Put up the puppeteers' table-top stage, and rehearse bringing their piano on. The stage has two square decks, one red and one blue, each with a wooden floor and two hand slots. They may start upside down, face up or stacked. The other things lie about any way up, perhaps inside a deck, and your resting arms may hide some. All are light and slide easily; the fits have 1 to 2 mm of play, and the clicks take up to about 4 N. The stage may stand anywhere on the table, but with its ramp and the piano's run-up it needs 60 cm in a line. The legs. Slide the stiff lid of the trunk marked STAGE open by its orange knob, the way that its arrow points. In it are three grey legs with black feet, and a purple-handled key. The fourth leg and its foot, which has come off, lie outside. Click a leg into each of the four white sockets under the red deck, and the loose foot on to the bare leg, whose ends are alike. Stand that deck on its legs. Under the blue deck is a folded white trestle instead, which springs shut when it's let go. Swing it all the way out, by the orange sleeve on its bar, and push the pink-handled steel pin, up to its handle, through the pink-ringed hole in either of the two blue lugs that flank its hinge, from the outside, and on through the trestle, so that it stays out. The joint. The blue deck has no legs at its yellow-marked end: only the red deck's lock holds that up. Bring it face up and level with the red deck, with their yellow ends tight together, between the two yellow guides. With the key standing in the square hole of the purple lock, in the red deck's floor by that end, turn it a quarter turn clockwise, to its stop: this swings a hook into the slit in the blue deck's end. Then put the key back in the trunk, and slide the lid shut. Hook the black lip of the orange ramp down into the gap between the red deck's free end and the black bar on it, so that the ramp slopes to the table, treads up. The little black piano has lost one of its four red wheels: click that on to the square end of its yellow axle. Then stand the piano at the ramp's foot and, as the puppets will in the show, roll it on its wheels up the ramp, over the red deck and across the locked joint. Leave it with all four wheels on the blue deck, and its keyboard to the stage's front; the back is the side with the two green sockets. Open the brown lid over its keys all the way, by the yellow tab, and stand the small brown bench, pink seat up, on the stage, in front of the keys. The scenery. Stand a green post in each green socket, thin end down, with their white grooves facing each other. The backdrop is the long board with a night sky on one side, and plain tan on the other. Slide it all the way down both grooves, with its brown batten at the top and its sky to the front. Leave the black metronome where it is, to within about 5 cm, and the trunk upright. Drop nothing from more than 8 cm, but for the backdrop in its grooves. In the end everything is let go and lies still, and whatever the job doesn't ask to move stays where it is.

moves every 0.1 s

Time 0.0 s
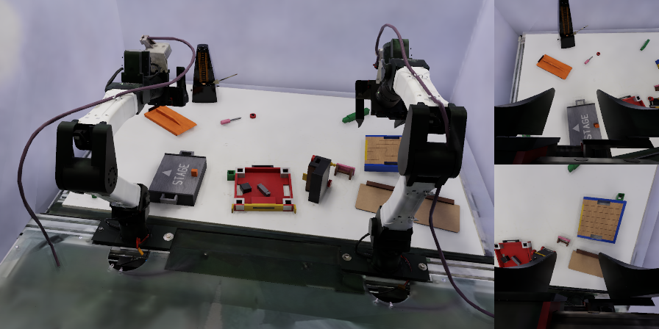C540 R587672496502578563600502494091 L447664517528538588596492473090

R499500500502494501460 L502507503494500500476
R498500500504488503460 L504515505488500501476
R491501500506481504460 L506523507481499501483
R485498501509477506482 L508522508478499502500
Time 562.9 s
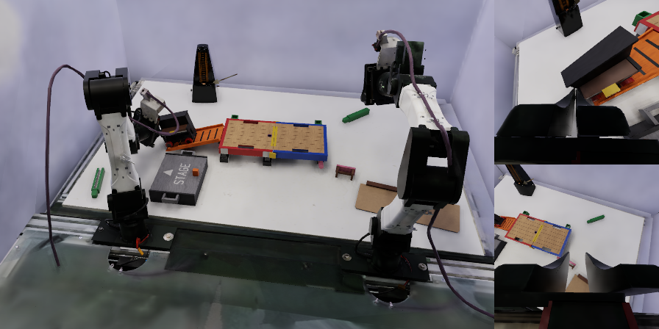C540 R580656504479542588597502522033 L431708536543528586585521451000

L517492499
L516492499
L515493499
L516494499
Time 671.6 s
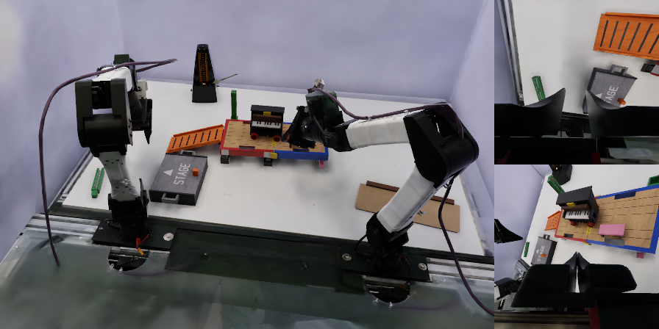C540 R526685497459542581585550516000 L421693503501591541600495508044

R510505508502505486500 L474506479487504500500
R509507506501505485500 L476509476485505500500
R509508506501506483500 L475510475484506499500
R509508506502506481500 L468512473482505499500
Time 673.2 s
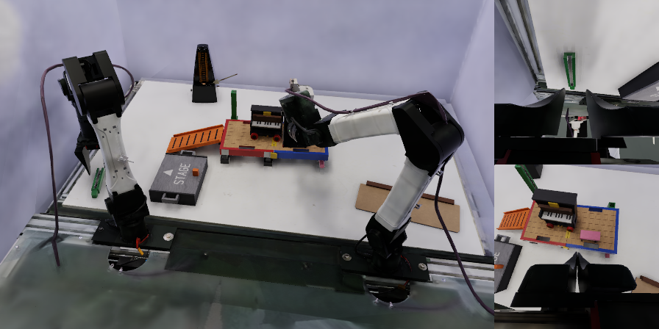C540 R531687499490546588600507507000 L395708487503599489599498510044

R502502501499502495500 L497506487485502500500
R502502501499502496500 L498505487482501500500
R502502500 L498505487477501500500
R502501500 L500504487477500500500
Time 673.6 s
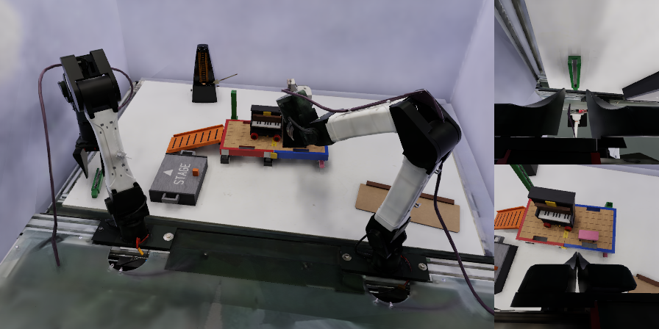C540 R531687499494547588600503506000 L393711486504597478600498510044

L503500487482500500500
L505495486487500500500
L504492487491500500500
L504493489493501500500
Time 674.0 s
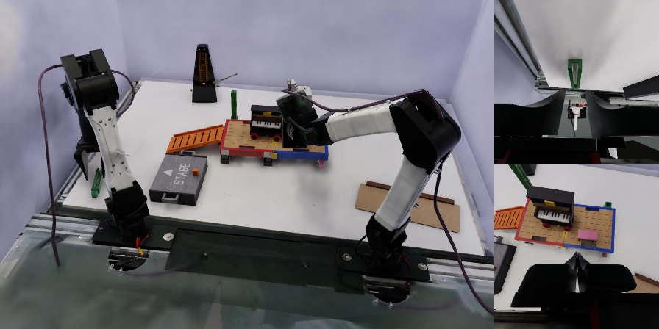C540 R532687499495547588600502505000 L392712485504595468599499510044

L504494489493501500500
L504494490493501500500
L504495491494501500500
L503497494496501500500
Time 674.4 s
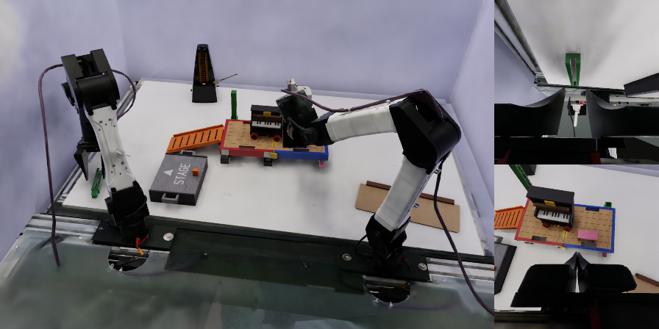C540 R532687499495547588600502505000 L393711483504593464600499509044

L501499497
hold
hold
hold
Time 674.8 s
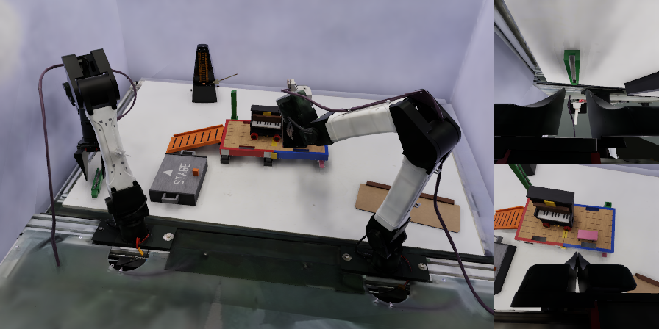C540 R532687499495547588600502505000 L393711483504593462600500509044

hold
L499507499
L498512497
L497514497501501501500
L498516495
L498516495
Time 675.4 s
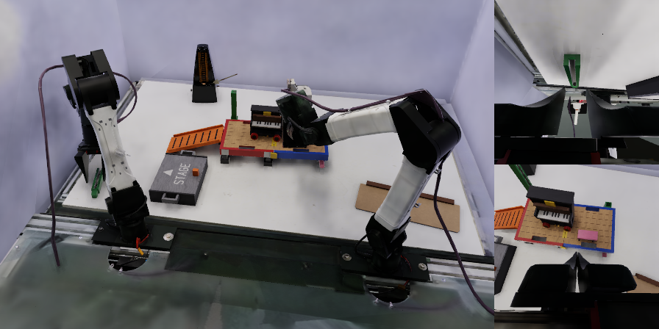C540 R532687499495547588600502505000 L393713482503592462600500509044

L498516495
L498515496
L499515495
L499515495
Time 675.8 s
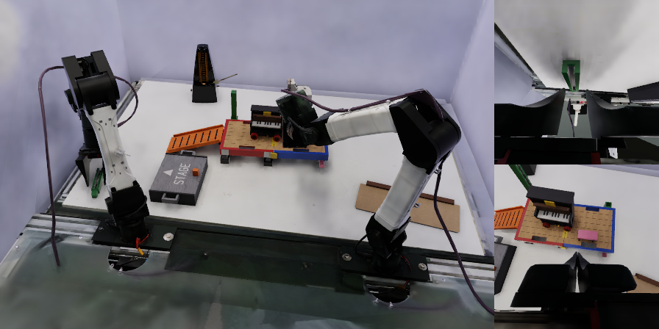C540 R532687499495547588600502505000 L394716481503593462600501509044

L498513495
L498511496
L498508497
L498507497
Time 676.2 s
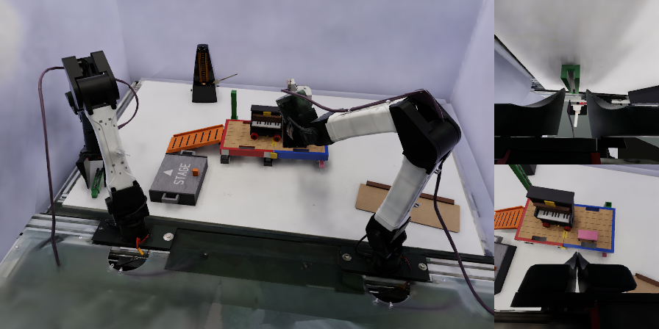C540 R532687499495547588600502505000 L394717481502593463600501509044

L498506496
L498506496
L499505496
L499503498
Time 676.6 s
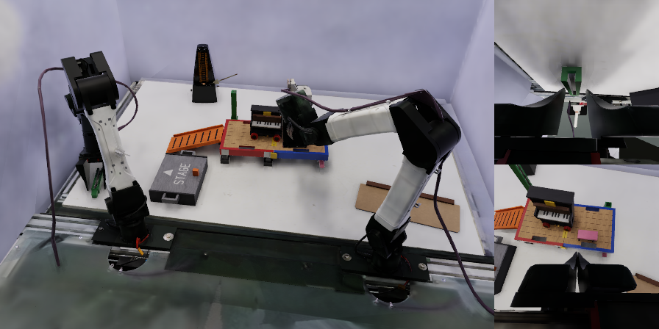C540 R532687499495547588600502505000 L393718480502593463600501509044

hold
hold
hold
L500500499500500500464
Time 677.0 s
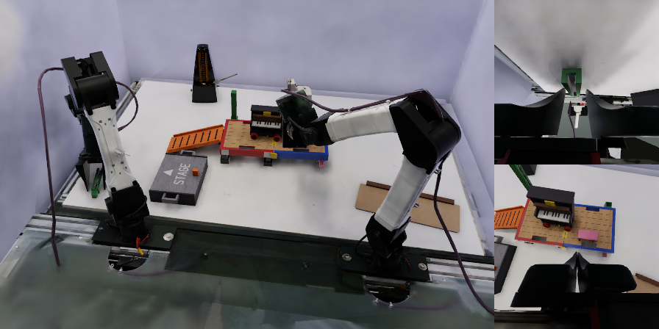C540 R532687499495548588600502505000 L393719480502593463600501508044

L500500499500499500464
L500499499500499500475
L500499500500499500489
L500499500500499500489
L500499500500499500489
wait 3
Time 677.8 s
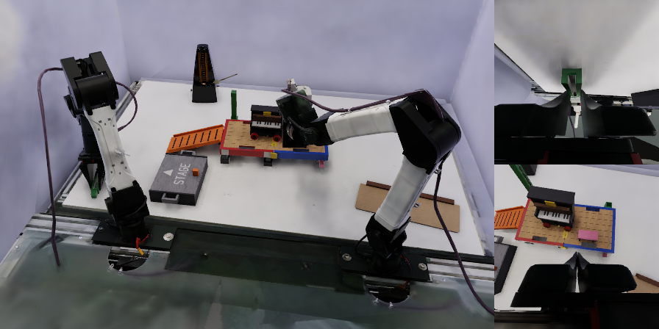C540 R532687499494547588600502505000 L393719480502593463600501508019

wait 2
L501489501
L501479501
L502469503504501502490
L502460506509501504490
L501454521517502507490
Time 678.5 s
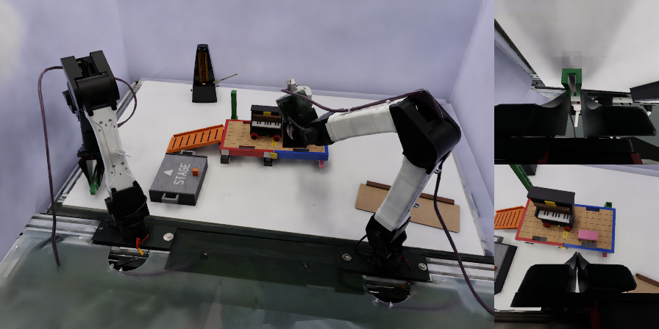C540 R532687499494547588600502505000 L393713480501594465600502508019

L499452534523503509490
L501456549526506508490
L505460557527507506490
L509465557526508504490
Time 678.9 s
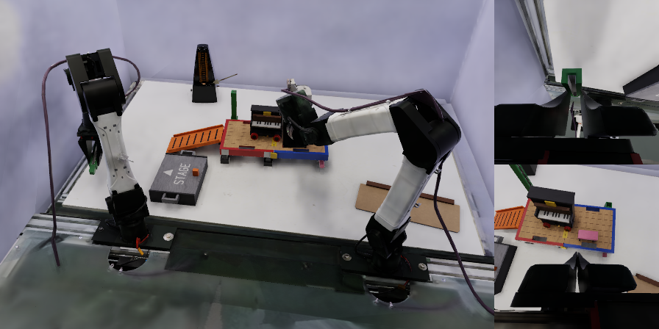C540 R532687499494547588600502505000 L393702491492599485600508503019

L511468557525508502490
L512469553524507502490
L513468555524508501490
L516468555525508501490
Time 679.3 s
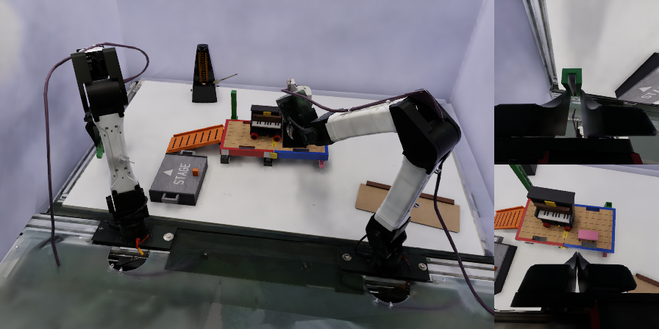C540 R532687499494547588600502505000 L396696503491600500600509497019

L518466557526509500490
L514471545522507500490
L515469546522507499490
L518468547522508499490
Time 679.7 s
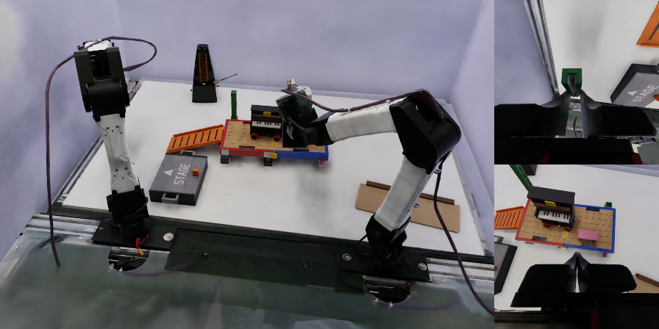C540 R532687499494547588600502505000 L401692512493599513599508492019

L523464554524510499490
L520468547521508499490
L522468546521509498490
L523468545521509497490
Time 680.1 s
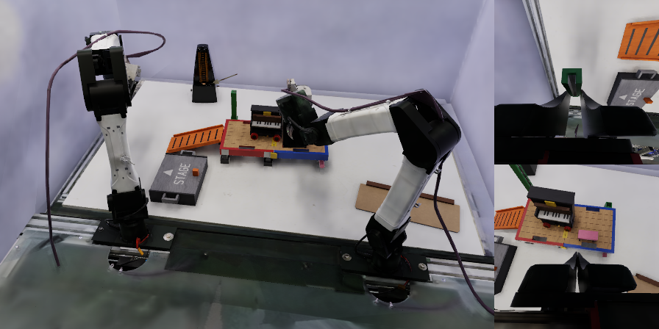C540 R532687499494547588600502505000 L406687521496597525599508485019

L528465550522510497490
L524469545520509497490
L526469545520510497490
L529470544519510496490
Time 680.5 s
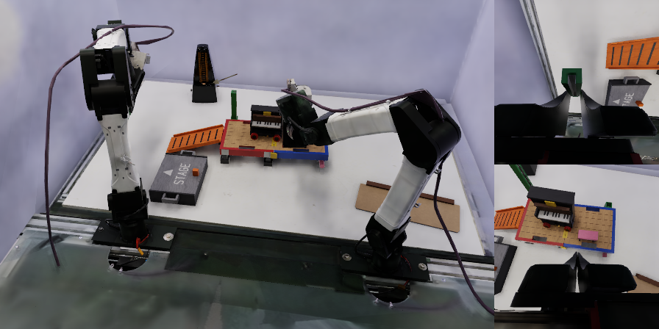C540 R532687499494547588600502505000 L412682529500593536597508478019

L534468548520512496490
L530472543518510496490
L531472542518510495490
L532472541518511495490
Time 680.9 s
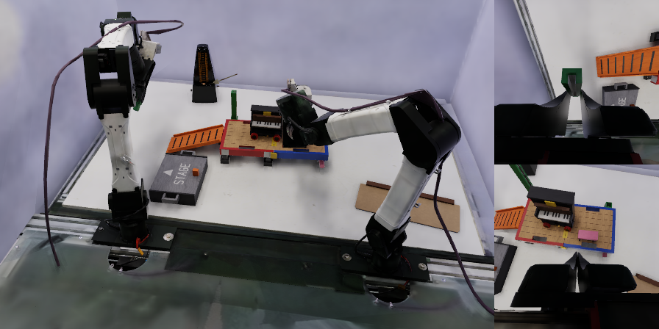C540 R532687499494547588600502505000 L419677535506590543596508472019

L538468545519512494490
L534470540518511495490
L536469538518511494490
L537469537518511494490
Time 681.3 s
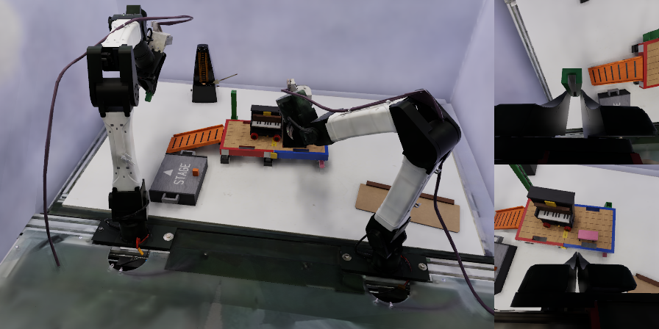C540 R532687499494547588600502505000 L427673542513586550593507464019

L543465540519513493490
L537468536518511494490
L539467534518512493490
L541467532518512493490
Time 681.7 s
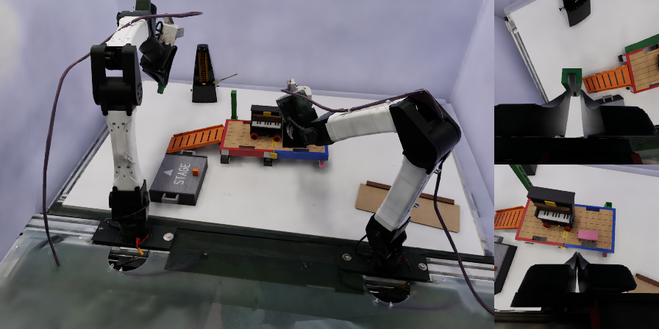C540 R532687499494547588600502505000 L437669548521581555589507456019

L548463535519514492490
L541466531517512493490
L543465529517513492490
L544465527517513492490
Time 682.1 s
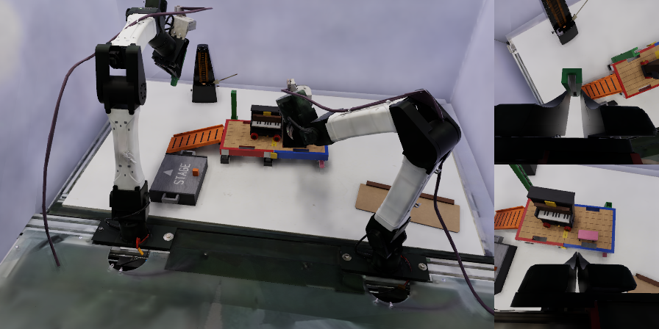C540 R532687499494547588600502505000 L446666552529576558585506448019

L550462528518514492490
L545465525517513493490
L546464523517513492490
L546464521517513491490
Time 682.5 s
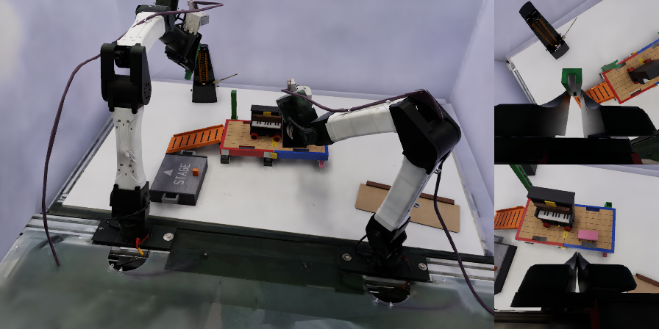C540 R532687499494547588600502505000 L456662556538571559580506441019

L552461522518515491490
L546464520517513492490
L548463518517514491490
L548463515516514491490
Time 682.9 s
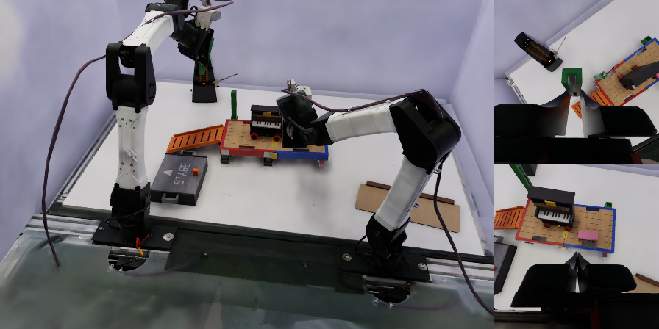C540 R532687499494547588600502505000 L468658558548565559574506433019

L554460516517515490490
L547463514516513491490
L549464510516514491490
L549464508516515490490
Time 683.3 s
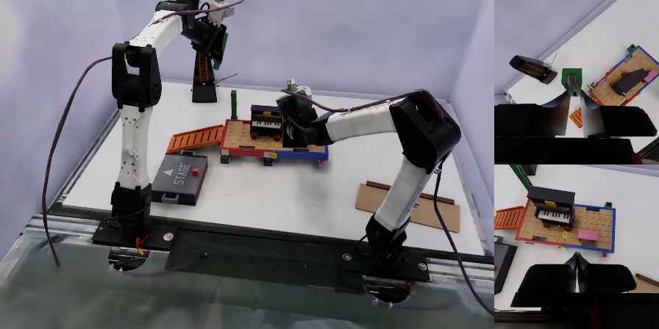C540 R532687499494547588600502505000 L479655560557560557567507426019

L555461509517516489490
L548463508516514490490
L550463505515514490490
L550464503515515490490
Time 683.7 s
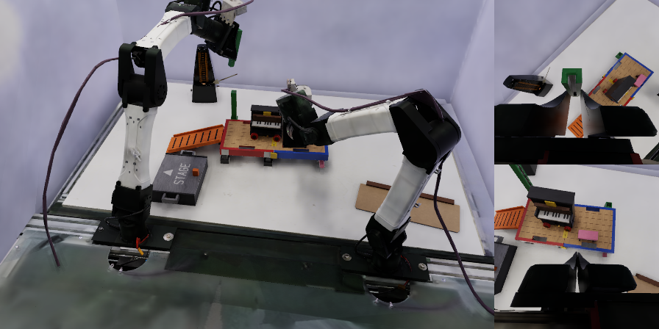C540 R532687499494547588600502505000 L490653560565554553559508420019

L556462502516516489490
L548465501515514490490
L549467498514515490490
L549466497514515489490
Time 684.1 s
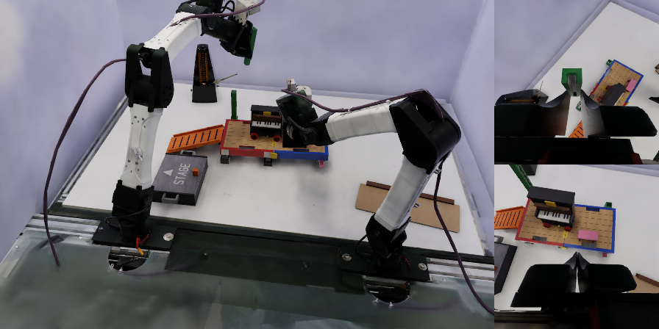C540 R532687499494547588600502505000 L501651558572550548551508415019

L555464496515517488490
L547467496514514490490
L549469493513515490490
L549470491513515489490
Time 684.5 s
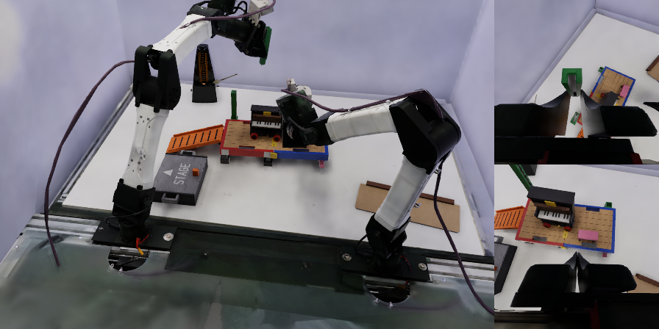C540 R532687499494547588600502505000 L513650557580544541541509409019

L554469489513517488490
L545471490512514489490
L546473488512515489490
L546475487512515489490
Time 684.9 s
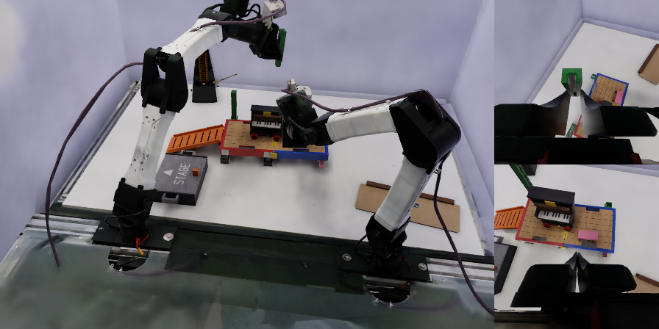C540 R532687499494547588600502505000 L524650553586540533532510406020

L551476485512516489490
L544476487511514490490
L545481485510515490490
L543483484509515490490
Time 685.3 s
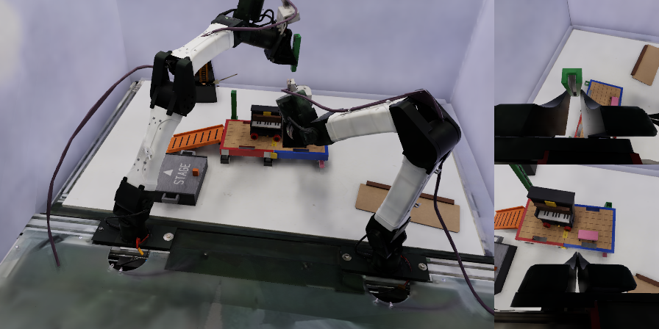C540 R532687499494547588600502505000 L535652549590537524522510403020

L547485483510516489490
L539484485509513490490
L540489483508513491490
L539492483508513491490
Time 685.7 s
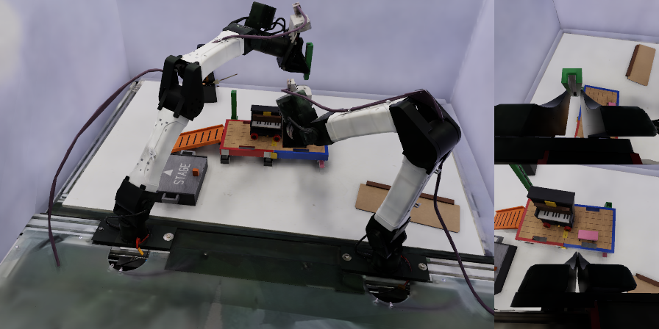C540 R532687499494547588600502505000 L545657545592535515513509401020

L542495483508514491490
L534492486507512491490
L533498486506511492490
L530502487505511492490
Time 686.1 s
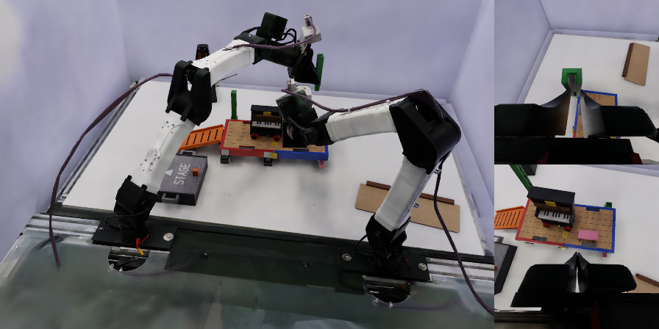C540 R532687499494547588600502505000 L552664542593535507505507400020

L531506488505511493490
L527503489505510493490
L525510490503509494490
L522510491503508495490
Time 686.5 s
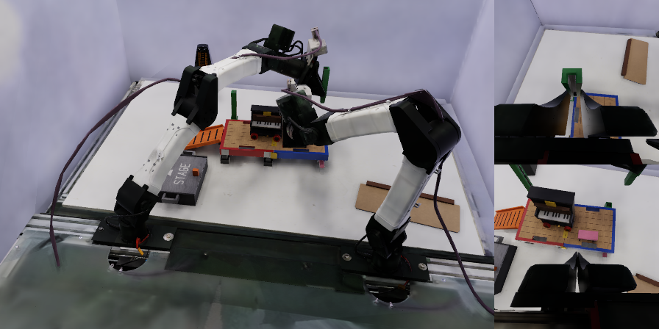C540 R532687499494547588600502505000 L557673540593537502500503400020

L522514492502508495490
L520510493503507495490
L514514499502506495490
L509510504503506495490
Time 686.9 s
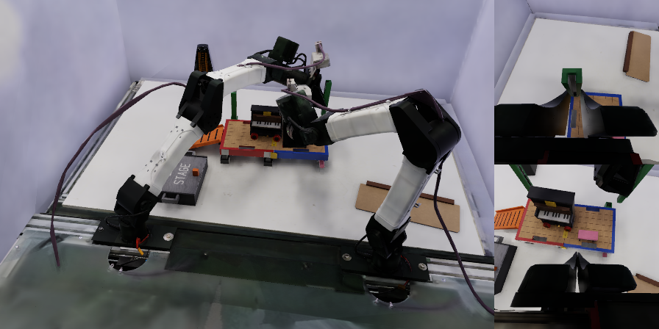C540 R532687499494547588600502505000 L559684539591540498498498400020

L506508507503506494490
L502505512504505494490
L496499516505505494490
L494489519507504493490
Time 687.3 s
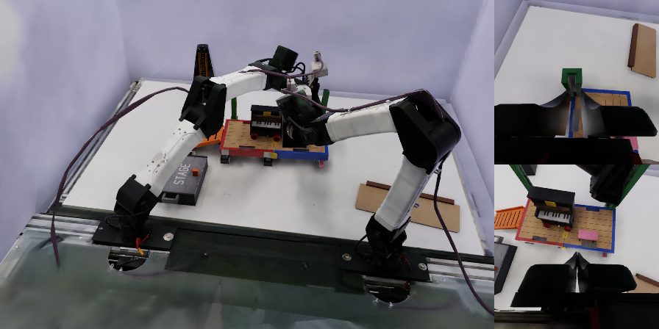C540 R532687499494547588600502505000 L558693542591542496498495400020

L495481517507505492490
L497482511507505493490
L502486504506506493490
L504493498505506494490
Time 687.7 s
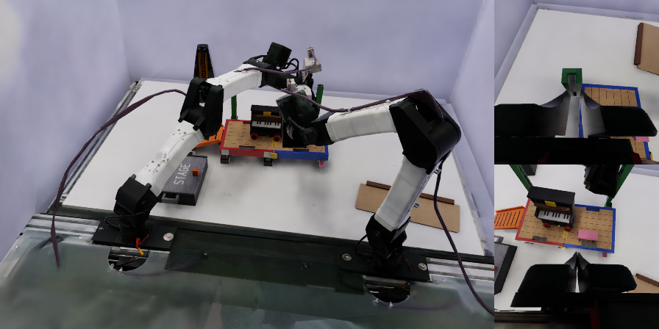C540 R532687499494547588600502505000 L555692547592540497498497400020

L506495496504506494490
L507498497505505495490
L508492499506505493490
L507491499506504494490
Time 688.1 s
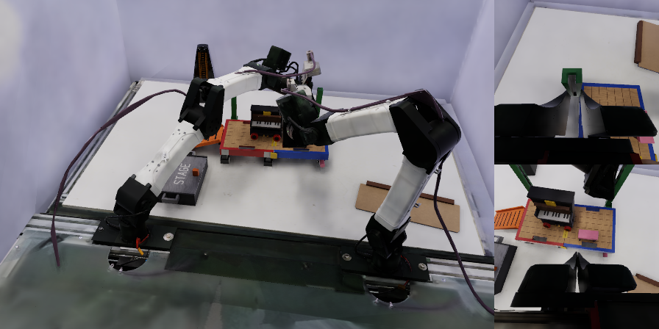C540 R532687499494547588600502505000 L555694546592540496497497400020

L506491498505504495490
L505490498504503496490
L505490497504503497490
L505490497504503497490
L505490497504503497490
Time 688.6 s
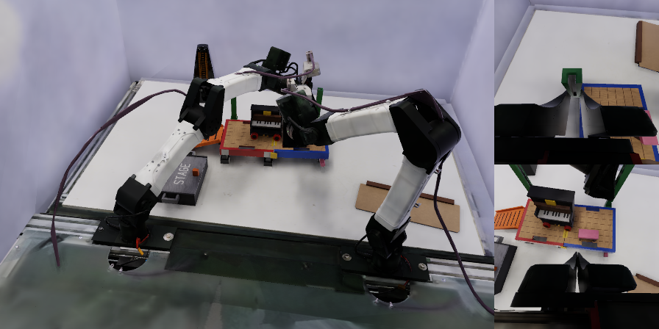C540 R532687499494547588600502505000 L555694547592538495495498400020

L504490498504502497490
L503491499504502497490
L502491500503501498490
L502491500
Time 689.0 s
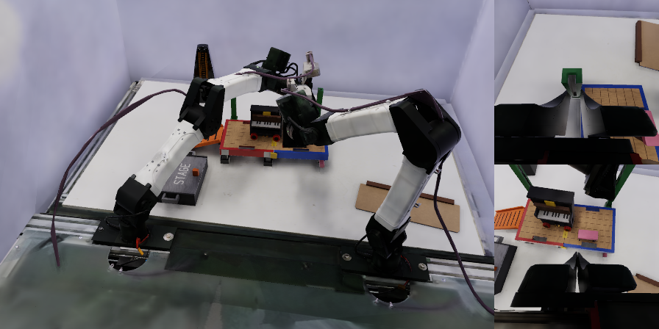C540 R532687499494547588600502505000 L556694546593537494494500400020

L501492500
L501492500
L501492500
L501492500
L501492500
L501492500
L501492500
L501493500
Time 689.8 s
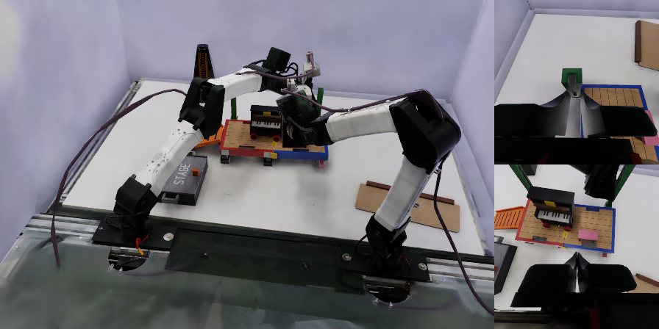C540 R532687499494547588600502505000 L556694546593537494494500400020

L501493501
L501494501
L501494501
L501497500
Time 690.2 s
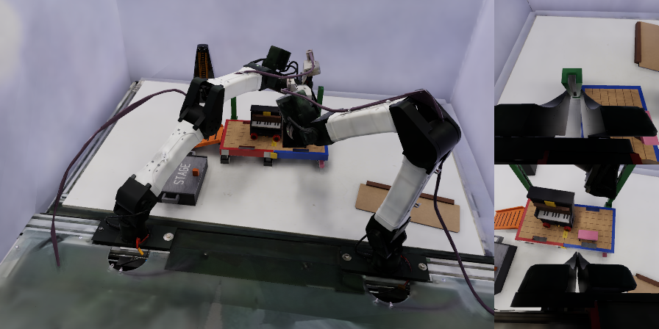C540 R532687499494547588600502505000 L556693547593536495494501400020

hold
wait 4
L501500498500501500490
L501501495499502500490
L501502495
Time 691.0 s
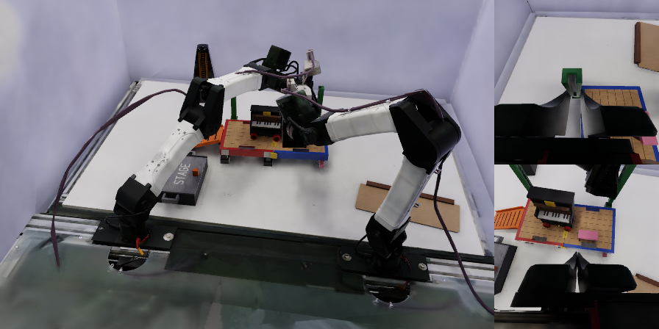C540 R532687499494547588600502505000 L556693546593536494494501400020

L501502496
L500502497
L500502498
L500502498
L500502498
